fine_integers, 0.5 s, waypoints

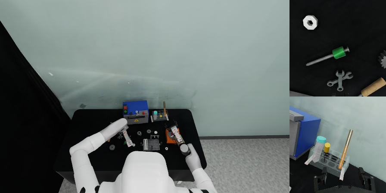R 592 -213 131, 94 34 -6, 34 -87 35, 69. L 529 221 57, 28 19 -94, -59 81 -1, 19. Camera -103 12 1194, 69 0 -73, 3 -100 2
59209,-21265,13092,21353,7887,21528,6940,52850,22122,5655,-8726,26694,1381,1931

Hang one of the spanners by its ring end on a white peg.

59209,-21265,13092,21353,7887,21528,6940,53408,22655,1913,-8729,26727,1430,1804
